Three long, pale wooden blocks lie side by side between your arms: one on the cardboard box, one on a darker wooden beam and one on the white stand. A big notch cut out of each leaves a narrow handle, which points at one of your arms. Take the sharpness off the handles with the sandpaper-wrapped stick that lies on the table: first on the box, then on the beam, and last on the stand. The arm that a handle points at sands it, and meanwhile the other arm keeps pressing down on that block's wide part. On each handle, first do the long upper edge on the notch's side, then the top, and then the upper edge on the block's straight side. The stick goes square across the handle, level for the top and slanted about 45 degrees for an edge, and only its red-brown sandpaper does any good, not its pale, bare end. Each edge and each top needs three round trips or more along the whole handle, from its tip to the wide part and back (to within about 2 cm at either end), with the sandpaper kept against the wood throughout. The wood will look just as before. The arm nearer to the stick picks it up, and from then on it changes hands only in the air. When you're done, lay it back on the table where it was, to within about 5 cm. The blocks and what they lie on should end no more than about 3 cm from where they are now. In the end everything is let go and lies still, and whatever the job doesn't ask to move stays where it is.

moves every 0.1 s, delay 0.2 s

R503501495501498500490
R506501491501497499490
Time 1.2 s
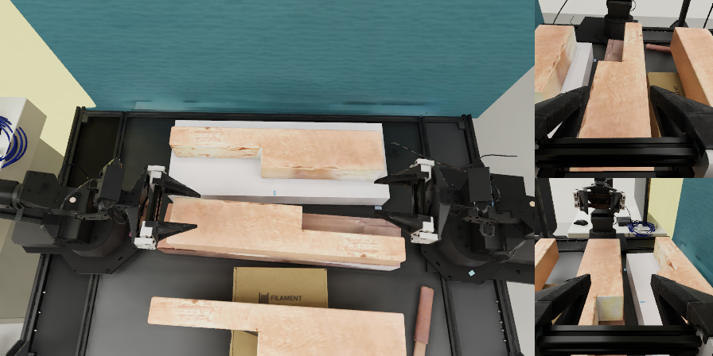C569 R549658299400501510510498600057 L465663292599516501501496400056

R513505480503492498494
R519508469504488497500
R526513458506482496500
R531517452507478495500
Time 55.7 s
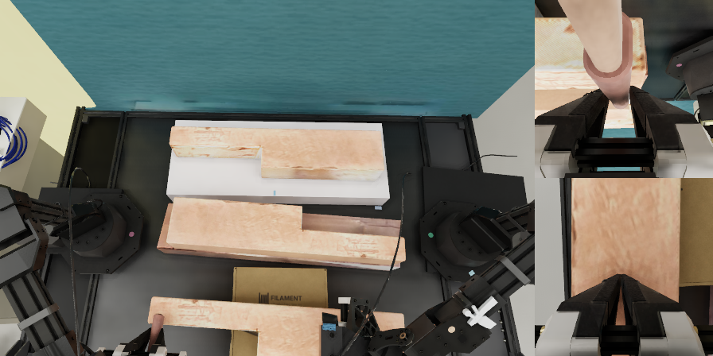C569 R526690235450587501504501600000 L445687236504582558400501505017

R506513502501500496500 L499497496480500500490
R507515502502500496500 L499495496472500500490
R507514503502501496500 L498497496464500501490
R507514503502501496500 L498499495459500502490
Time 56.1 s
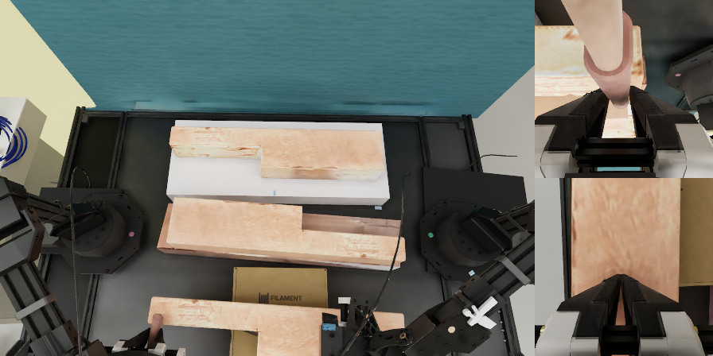C569 R526690235450587501504501600000 L445687236504590544400502504017

R506513503501500497500 L497501493456500503490
R506512503501500497500 L496502492454500503490
R507512502501500497500 L495502492455499503490
R506512503501501497500 L495502492456498503490
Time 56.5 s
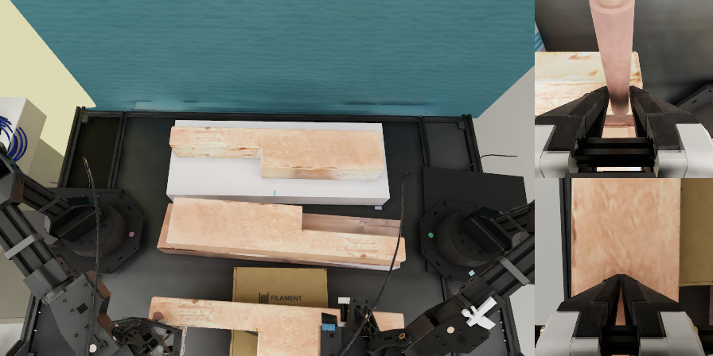C569 R526690235450587501503501600000 L444687237502600496400502505018

R507513503502500496500 L495502492461498503490
R506512503502501497500 L496502493465498504490
R507512502502501497500 L496501493474498504490
R506512503502500497500 L497501494481498504490
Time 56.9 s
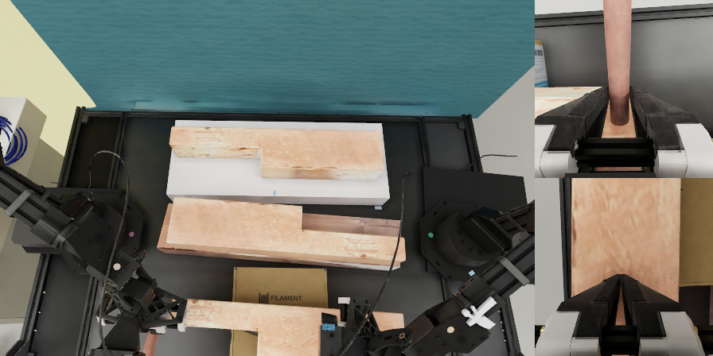C569 R526690235450587501503501600000 L444687236501587450400503504018

R507512502501500496500 L497500495489498502490
R507512502501500496500 L499499496495499501490
R506512503501501496500 L499499496
R506512502501500497500 L500499497
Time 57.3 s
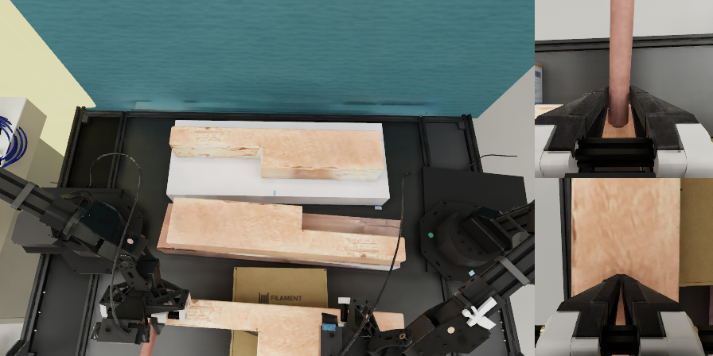C569 R526690235450587501504501600000 L443688236500578438400501502017

R506513503501501496500 L500499497
R507513503501501496500 L500499497
R507513503502501496500 L500499497
R506512503501501497500 L500499498
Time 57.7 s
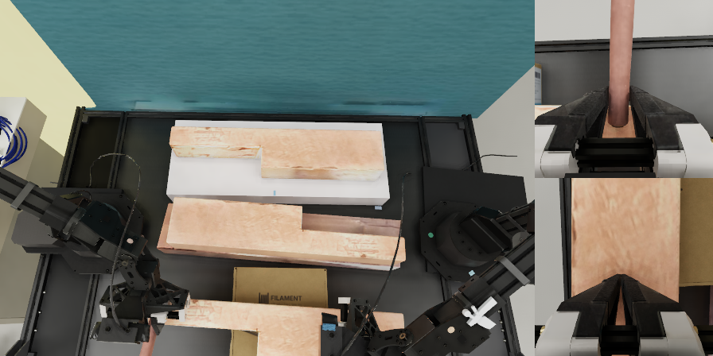C569 R526690235450587501504501600000 L443688235499578437400501502017

R507514502501500496500 L501499498
R506513503501500496500 L500499498
R507513503502501496500
R507513503502500496500
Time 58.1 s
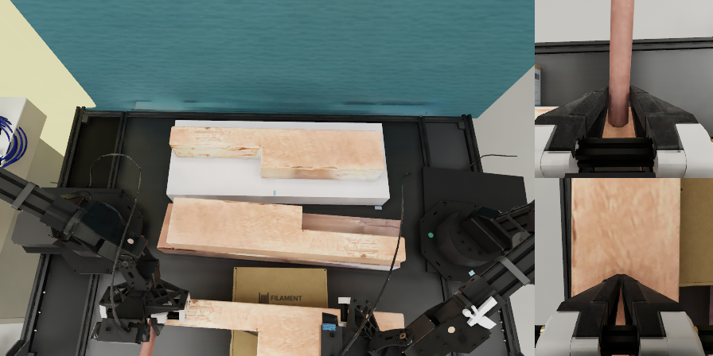C569 R526690235450587501504501600000 L442688235499578437400500502017

R507513502502500496500
R506513503502501496500
R506513503502501496500
R507514503502501496500
R506512503501501497500 L502496500
R506513503502500497500 L503493500
R506513503502500497500 L506481502500501497490
R507514503502501496500 L509471505501502494490
R507515503502500496500 L509456510505505489490
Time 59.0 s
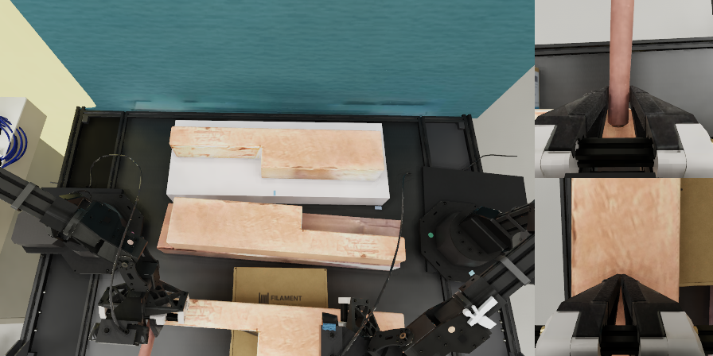C569 R526690235450587501504501600000 L442687235498578437400500504017

R507514502501500496500 L509446514507507485490
R507515503502501496500 L509437518513508482490
R507514503502501496500 L509431521517509480490
R507514503502500496500 L508430524522508480490
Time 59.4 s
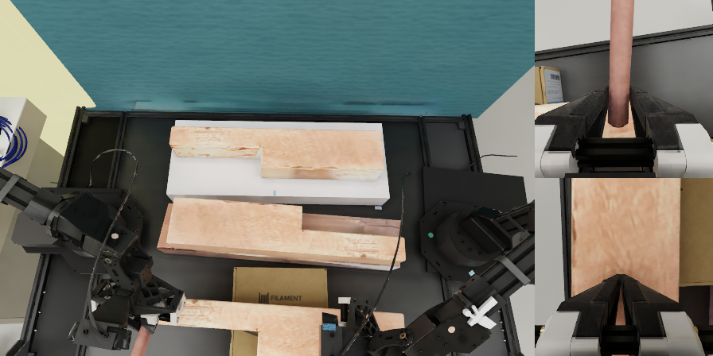C569 R526690235450587501504501600000 L444672238503583445402513514017

R506513502501500496500 L509431527526505481490
R507514502502500496500 L509440529530500484490
R506514503501501496500 L510449531533496486490
R506514503501501496500 L510466532537490490490
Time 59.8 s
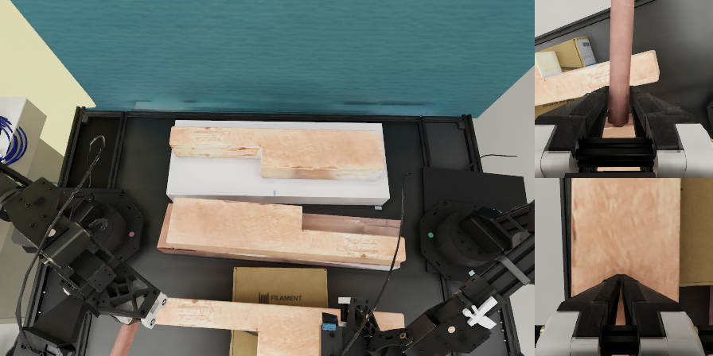C569 R526690235450587501504501600000 L445650246517595472408525531017

R507514502502500497500 L510477533540486492490
R506514503502500496500 L510490532543482495490
R507514503502501496500 L509498532545480496490
R507514503502501496500 L508508530547478497490
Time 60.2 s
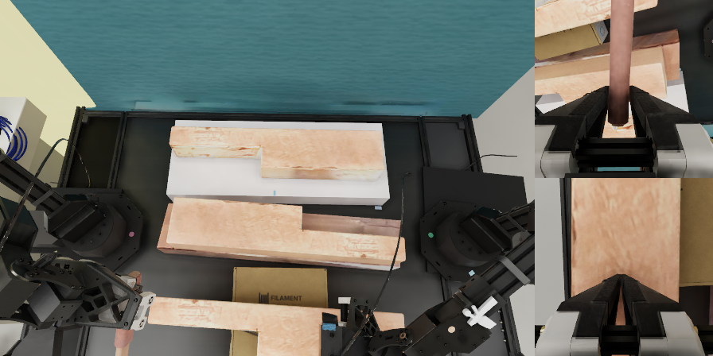C569 R526690235450587501504501600000 L447643256524595522406516531017

R506514503502500496500 L506511527547479497490
R506513502502500497500 L505518521544482498490
R506513503501501497500 L503522517540485498490
R507514503502500496500 L502524509528491498490
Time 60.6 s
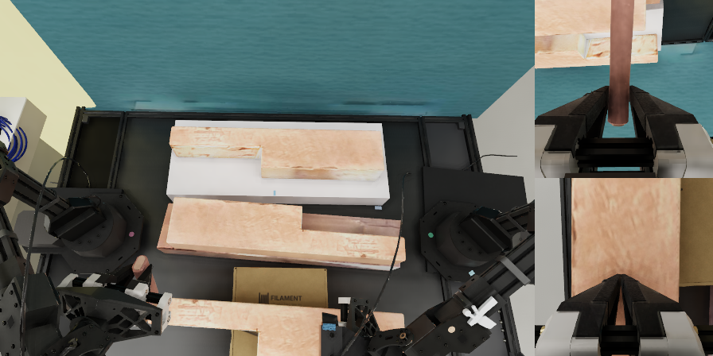C569 R526690235450587501504501600000 L449649263513567573401502515017

R507514502502500496500 L501524503517495498490
R507514503502501496500 L501524498508498498490
R506514503502500496500 L501525496503499498490
R506514503502500496500 L501525496501498498490
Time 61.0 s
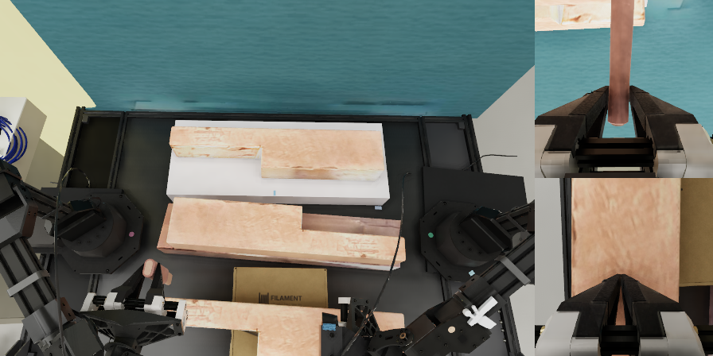C569 R526690235450587501504501600000 L449659264507547588400499509017

R506514503501501496500 L501524496501498498490
R506513503502501497500 L501520497500498497490
R506514503501501496500 L500516498500498497490
R507514503502500496500 L499509498499498497490
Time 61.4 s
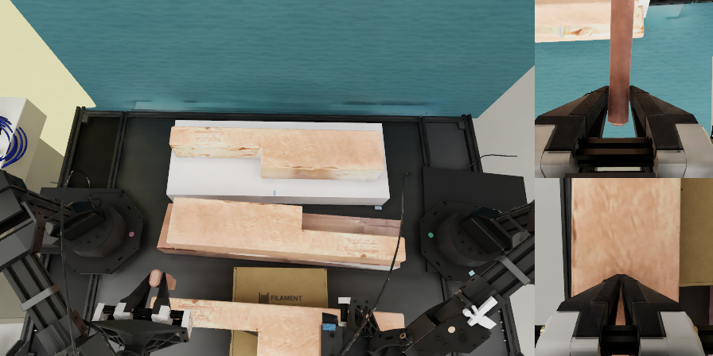C569 R526690235450587501504501600000 L449669261506546588400499508017

R506514503502500496500 L498503498498498497490
R506514502501501496500 L496499497498499498490
R506514503502500496500 L497497496497499498490
R506514503502500496500 L496497496497499498490
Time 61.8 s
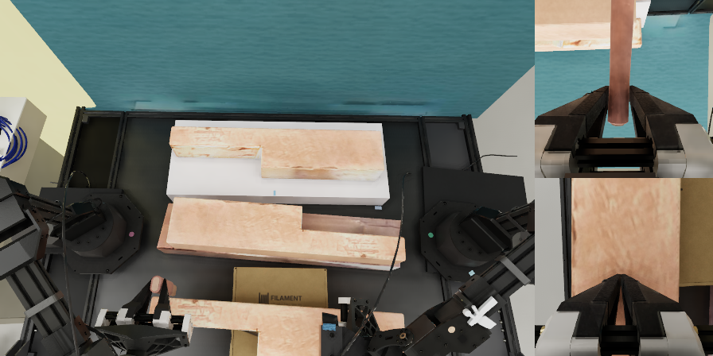C569 R526690235450587501504501600000 L448672259506548587400499507017

R506514503502500496500 L496496494496499498490
R506513503501501497500 L498496495497499497490
R507513503501501496500 L498495496497500497490
R506513503502500496500 L499494495498500497490
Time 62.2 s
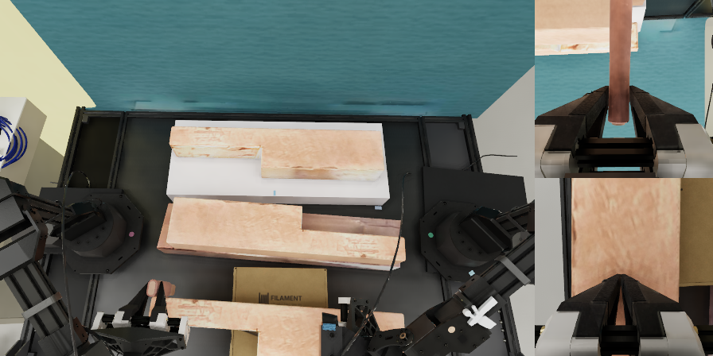C569 R526690235450587501504501600000 L447673257505550587400499506017

R506513503502501496500 L499493493498500497490
R506514503502501497500 L498494488
R506514503502500496500 L496493483
R507514502501500496500 L495496479
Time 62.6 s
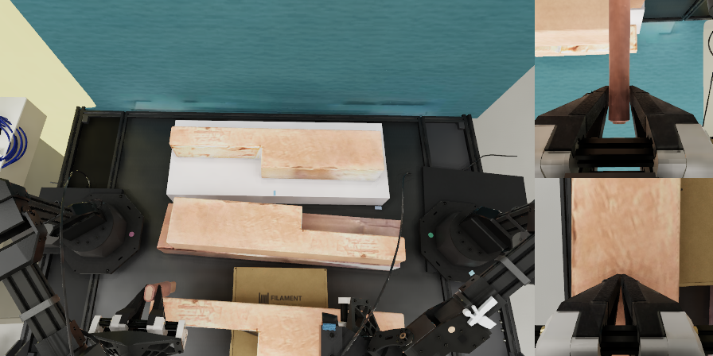C569 R526690235450587501504501600000 L446672255505550586400499506017

R507514503501501496500 L495497476
R506513503501501496500 L495499477
R506513503502500496500 L495500479
R507514503502501496500 L496500484
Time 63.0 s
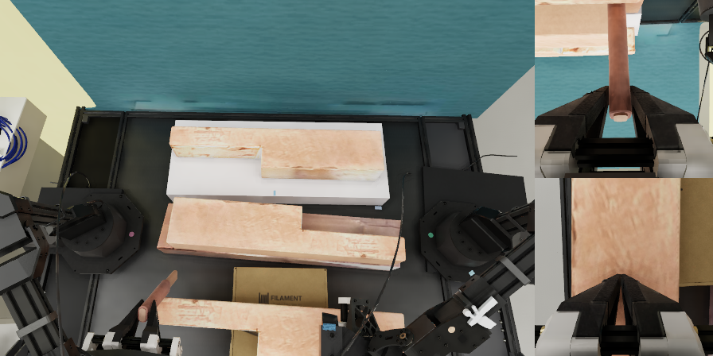C569 R526690235450587501504501600000 L444673248506550586400500507017

R506514503502501496500 L498499489
R506514503502500496500 L499497495
R506514503502500496500 L501495498
R506513503501500497500 L501495500
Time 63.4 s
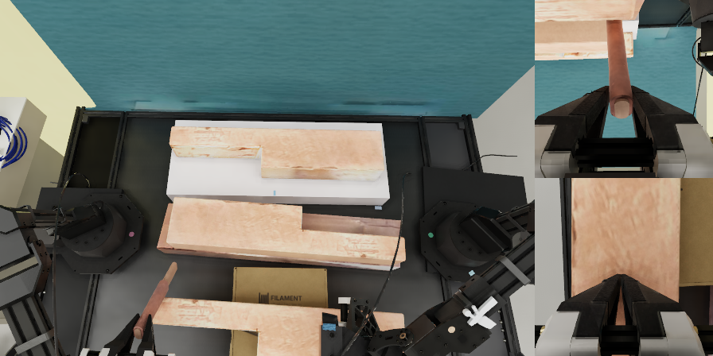C569 R526690235450587501504501600000 L443675243506550586400500507017

R507513502501500497500 L501495500
R507514503502501496500 L501494500
R506514503502501496500 L501495500
R506513503502500496500 L501495500
R507513503501500496500 L501495500
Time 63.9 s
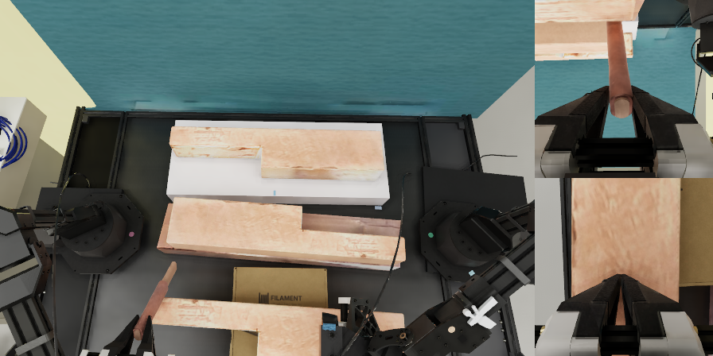C569 R526690235450587501504501600000 L443674243506551586400500506017

R507514503501501496500 L501496501
R506514503502501496500 L501497502
R507514503502501496500 L501497502
R506513503502500497500 L501498502
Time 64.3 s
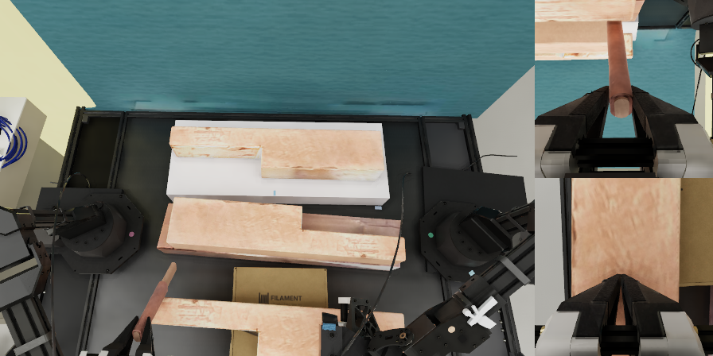C569 R526690235450587501504501600000 L443674243506551586400501507017

R506514503502500496500
R506513503501501496500 L501499502
R507513502501501496500
R506514502502500496500
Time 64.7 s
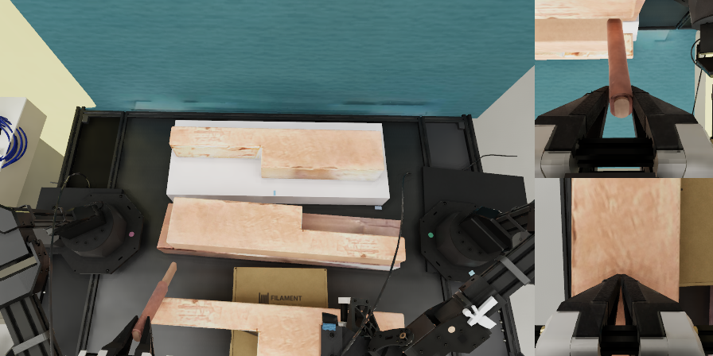C569 R526690235450587501504501600000 L443673243506552585400502507017

R506514503502501496500
R506514503501501496500 L499498502495500501490
R507513503502501496500 L497497503489500501490
R507514503502500496500 L506500500490500501490
R507514502502500496500 L517505497495499502490
R506514502502500496500 L529505497497499502490
R506514503502501497500 L538504497
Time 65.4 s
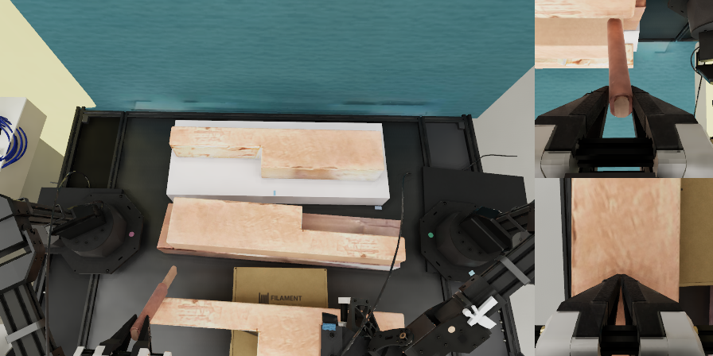C569 R526690235450587501504501600000 L444672243506560580400503506017

R507513502501500497500 L546503497498500501490
R507514503502500496500 L549503497
R506514503502501496500 L552503498499500501490
R507514503502501496500 L554502498498501500490
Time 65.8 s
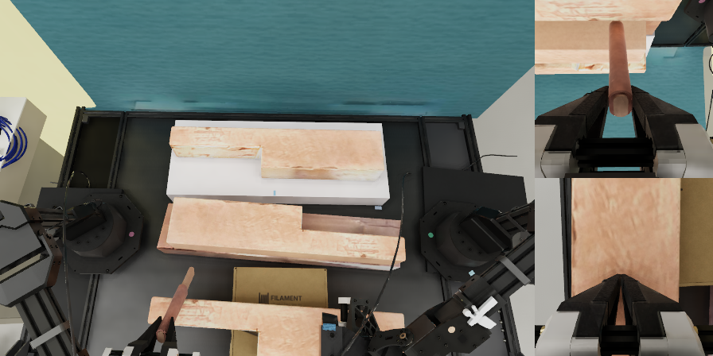C569 R526690235450587501504501600000 L458672242506562578400502506017

R506514503502501496500 L554501498
R506513502501500496500 L553502498498500500490
R506513503502500496500 L549502498
R507514503501501496500 L546502500
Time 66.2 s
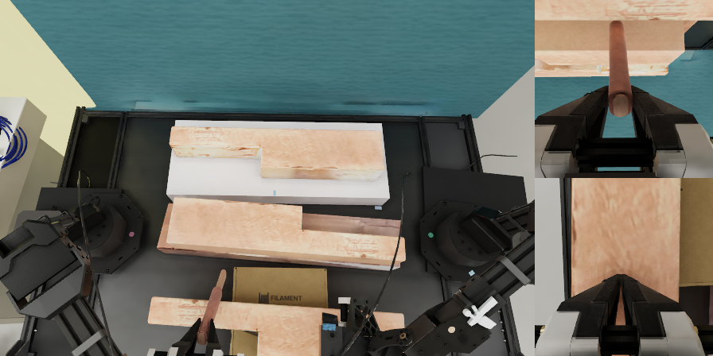C569 R526690235450587501504501600000 L476671241506564576400502506017

R506513503501501497500 L538502499499500501490
R506514503502500496500 L532501499
R507514503502501496500 L523501500497500501490
R507514503502501496500 L516501500495500501490
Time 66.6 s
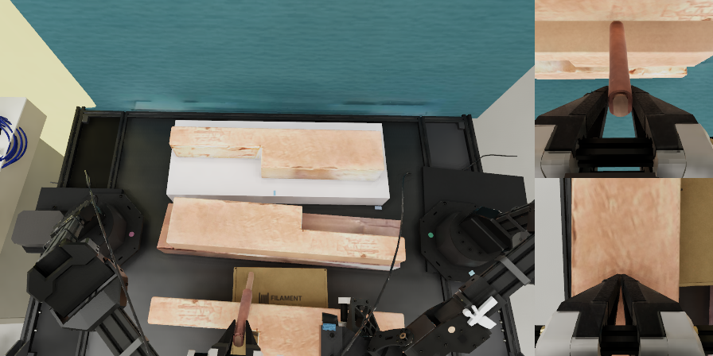C569 R526690235450587501504501600000 L489671241506566575400502506017

R506513503502500497500 L506501501494500501490
R507514503502500496500 L499502501494500501490
R507514502501500496500 L488503499495501501490
R506513503501501496500 L479503497496501500490
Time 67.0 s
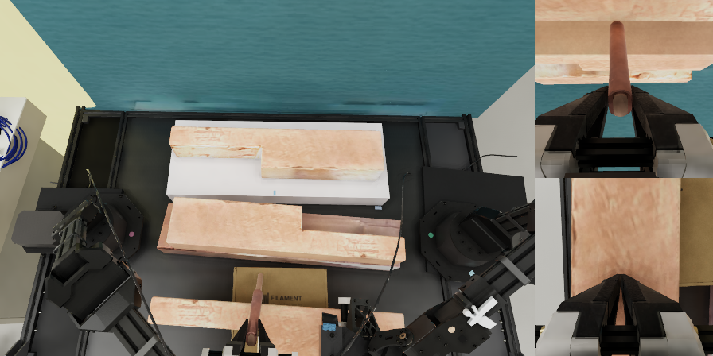C569 R526690235450587501504501600000 L493671242504569572400501505017

R507514502502500496500 L468503497497502501490
R507515503502501496500 L461500496497503501490
R506514503501501496500 L454500497497503500490
R507514503502500496500 L450500497496502500490
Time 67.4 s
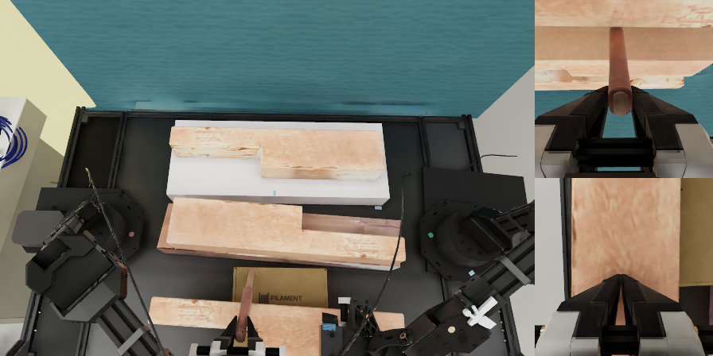C569 R526690235450587501504501600000 L484673243504571570400502504017

R507514502502500496500 L448501499497502501490
R507514503502501496500 L446502499497502502490
R506513503501501496500 L446502500497502501490
R507514502502500496500 L448503500497502501490
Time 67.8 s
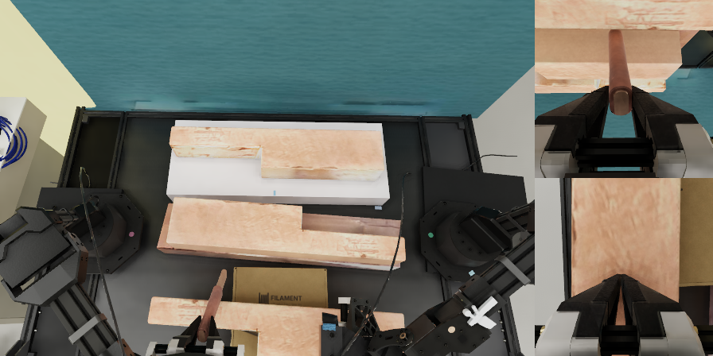C569 R526690235450587501504501600000 L467672243504573568400502504017

R506514503502500496500 L452503501498502502490
R506514503502500496500 L455503501
R506514503501501496500 L462504501498501502490
R507514503501501496500 L467503500
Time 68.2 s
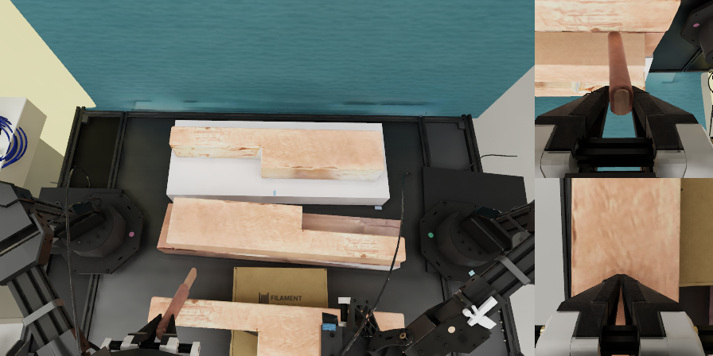C569 R526690235450587501504501600000 L450672243505575566400503505017

R506513502502500497500 L477503500498501501490
R507514502502500496500 L484503500
R507515503502500496500 L491505498498501501490
R507514503501501496500 L494507496497501502490
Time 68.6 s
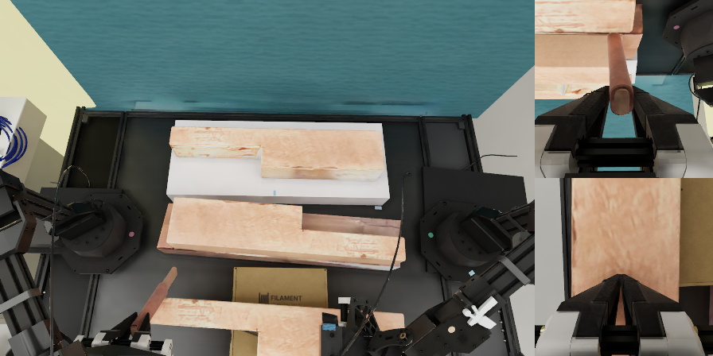C569 R526690235450587501504501600000 L442672244506577564400503505017

R507514503502501496500 L497507496497501502490
R506513503502501496500 L497506496
R506514503502500496500 L497506496
R506513503502500497500 L498506497
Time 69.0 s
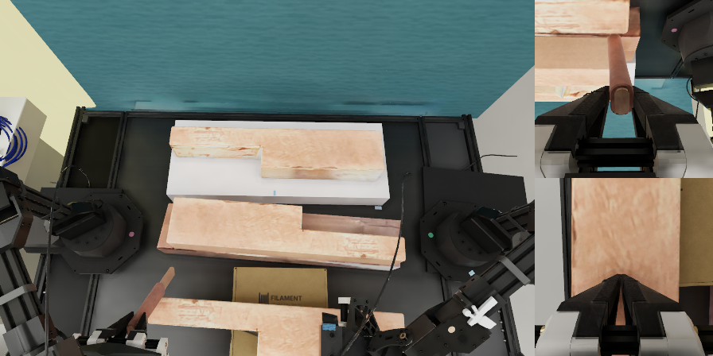C569 R526690235450587501504501600000 L441672244506578562400504505017

R507513502501500496500 L498506497
R507514503502501496500 L497506496
R507514503502501496500 L498505498
R506514503502500496500 L499504498
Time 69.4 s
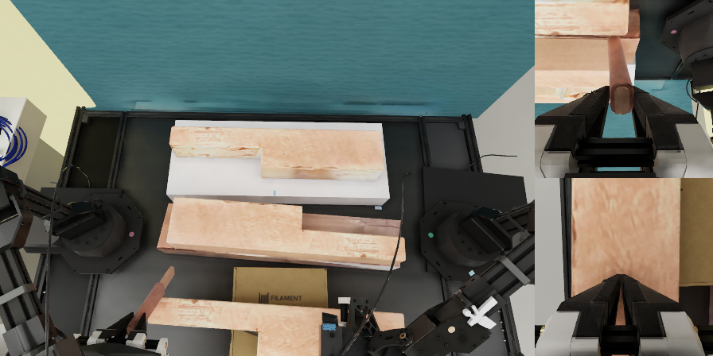C569 R526690235450587501504501600000 L441672243506579561400503505017

R507514503501501496500 L499503499
R506513503501501497500 L499503499
R507515503502501496500
R507514503502501496500
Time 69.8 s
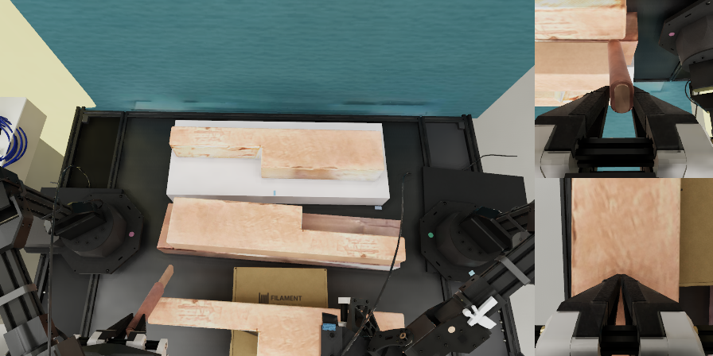C569 R526690235450587501503501600000 L440673243505579561400502505017

R507514503502500496500
R507514503502500496500
R506514503502500496500
R507514503501501496500 L503500503495500500490
R507515502501501496500 L505499505490500500490
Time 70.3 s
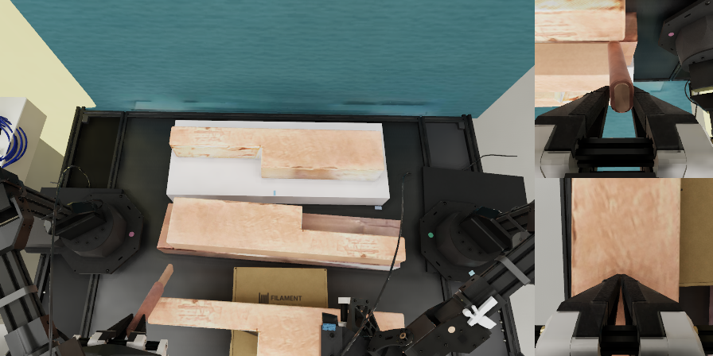C569 R526690235450587501503501600000 L440673243505579562400502505017

R506513503501501497500 L514500501490500500490
R507514503502500496500 L524501497493499500490
R507514503502501496500 L535499497496499499490
R507514502502500496500 L543495499496499499490
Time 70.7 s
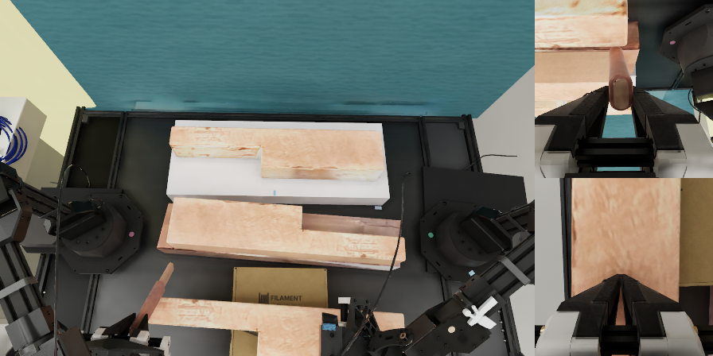C569 R526690235450587501503501600000 L443675243504583555400501506017

R506515503502501496500 L550493501496498498490
R506514503502500496500 L554494501497498498490
R506513503501501497500 L557493501498498498490
R506513503501501497500 L559492500498499498490
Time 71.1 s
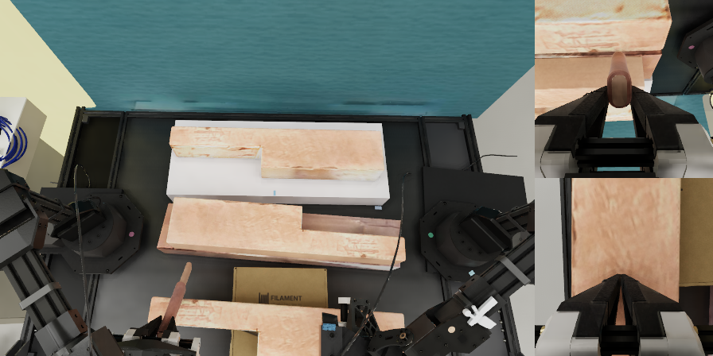C569 R526690235450587501503501600000 L457675242503585552400500506017

R507514502502500496500 L558493501498499498490
R507514503502500496500 L555492502497498498490
R507515503502500496500 L550491503497498498490
R507514503502501496500 L547490504498498498490
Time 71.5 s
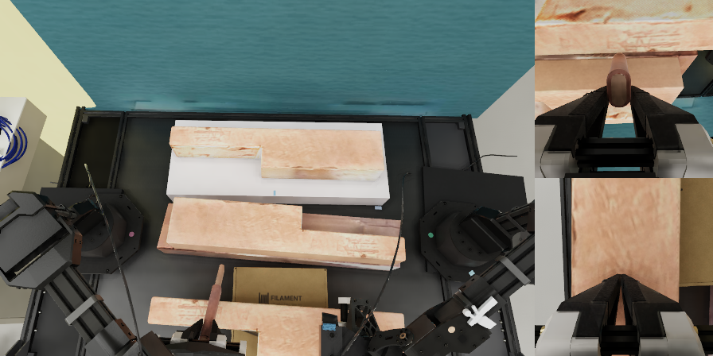C569 R526690235450587501504501600000 L476675240503586551400500507017

R506513503502501496500 L539490503498498498490
R506514503502500496500 L531490503497498498490
R506514503502500496500 L521490505496499498490
R506513503501501497500 L514490506494499498490
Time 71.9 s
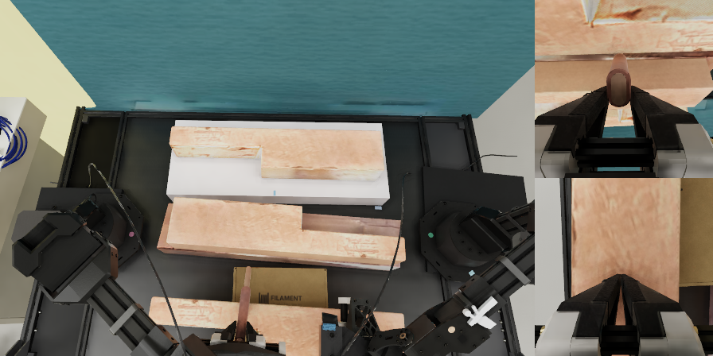C569 R526690235450587501504501600000 L489675240503587549400500506017

R507514502501500496500 L503490504494499498490
R507514503502500496500 L496491504494499498490
R507514503502501496500 L484492502495499498490
R507514503502501496500 L474493501495499498490
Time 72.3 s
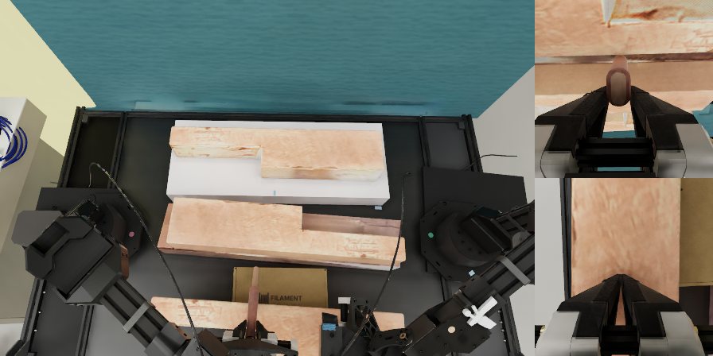C569 R526690235450587501504501600000 L491675241502589546400500506017

R506514503502500496500 L464491502496499498490
R506514503502500496500 L457489501496500498490
R506514503501501496500 L451489501496501497490
R506513503501501497500 L448491502496501498490
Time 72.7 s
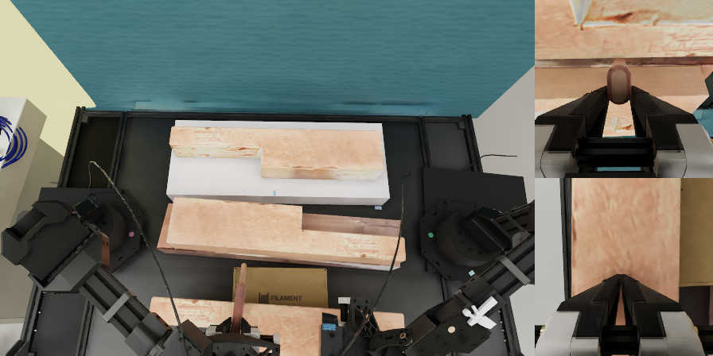C569 R526690235450587501504501600000 L481676241501590544400499504017

R507513502502500497500 L447491502496500498490
R507514503502500496500 L447493503497500498490
R507514503502501496500 L448493504497500498490
R507514503502501496500 L450494504497500499490
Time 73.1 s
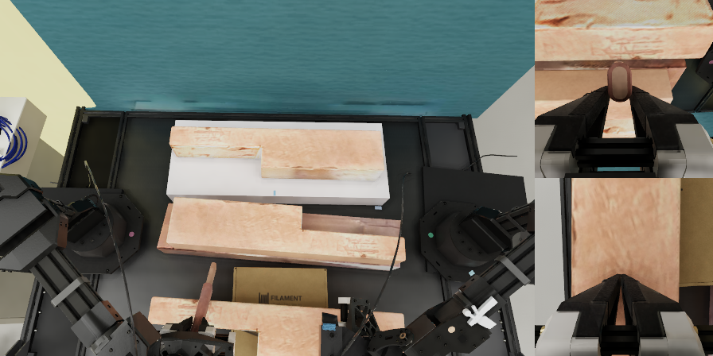C569 R526690235450587501504501600000 L462675241502591542400500505017

R507515503502501496500 L457495504497500499490
R507514503502500496500 L462496504497500499490
R506514503502501496500 L471495504496499499490
R506514503502501496500 L477495503496499499490
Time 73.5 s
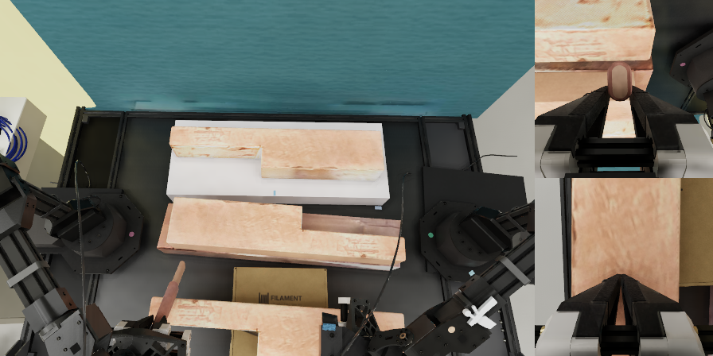C569 R526690235450587501503501600000 L446675242503592540400501505017

R507514503502500496500 L488495503495499499490
R507513503501500496500 L495495502494500499490
R507514503501501496500 L506496500493499499490
R507514503502501496500 L514498498494499500490
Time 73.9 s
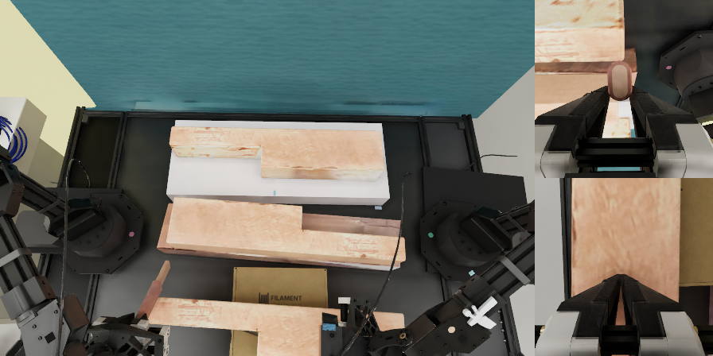C569 R526690235450587501503501600000 L440674243503593536400502505017

R506514503502501496500 L525498498495499500490
R506514503502500496500 L535496498496499499490
R507514503502500496500 L544495499496499499490
R507513502501500497500 L550493500496499498490
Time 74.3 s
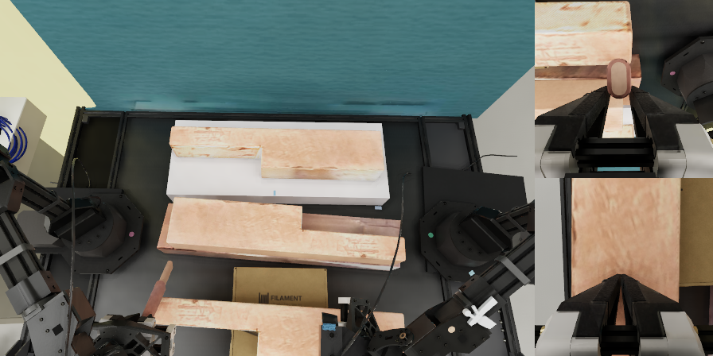C569 R526690235450587501503501600000 L445675242502595532400500505017

R507514502502501496500 L555493499496498498490
R506513503502501496500 L557493499497498498490
R506514503502500496500 L559493498497498498490
R506513503501500497500 L559494500497499498490
